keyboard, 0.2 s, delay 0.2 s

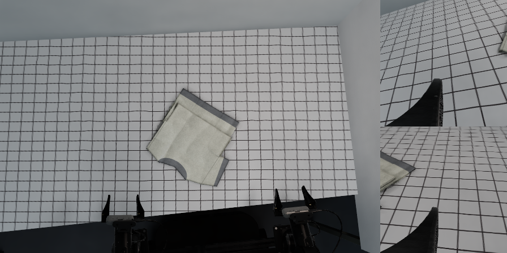R 349 1302 -46, -11 39 91, 99 5 10, 91. L -242 1311 -73, -9 38 92, 97 23 0, 91. Camera 1461, 0 99 14, 100 0 0

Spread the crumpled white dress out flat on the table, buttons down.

R> a13 r17 w21 k4 q5 l3 x17 L> d20 r9 w10 k6 e3 l2 x17
